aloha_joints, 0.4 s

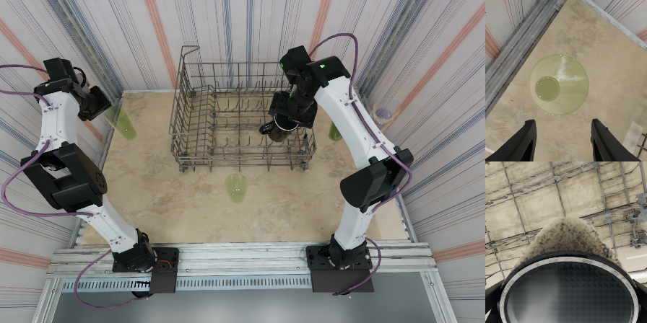R joints 25 107 119 -84 0 41, 368 -141 259, 28 13 -95, -26 -94 -21, 83. L joints 22 108 103 -50 8 -17, 463 467 224, 58 10 -81, 51 -82 27, 39. Camera -112 -5 845, 49 0 -87, -1 -100 -1
[0.384, 1.893, 1.797, -0.864, 0.143, -0.293, 0.43, 0.433, 1.875, 2.084, -1.459, -0.003, 0.718, 0.91]

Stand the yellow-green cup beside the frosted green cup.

[0.367, 2.000, 1.906, -0.959, -0.011, -0.267, 0.44, 0.449, 1.913, 2.059, -1.538, 0.041, 0.719, 0.47]
